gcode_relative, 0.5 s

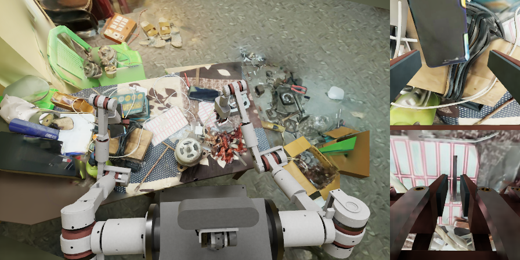R 533 -100 20, 0 1 -100, -89 -45 -1, 16. L 477 415 110, 2 2 -100, 3 -100 -2, 78. Camera 41 36 1239, 34 0 -94, -4 -100 -1

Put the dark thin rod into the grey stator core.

T1 G91 G1 X0.8 Y-1.4 Z-4.2 A-0.2 B0.0 C0.0 S17.1
